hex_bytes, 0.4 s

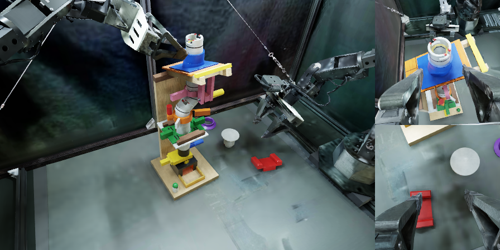R 224 524 564, -62 76 -17, -17 8 98, 58. L -19 233 492, 81 50 31, 37 -1 -93, 57. Camera 633, 1 67 74, 100 -1 0

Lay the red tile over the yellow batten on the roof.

50771B7E69E36738F62477F68017FF80080080028D
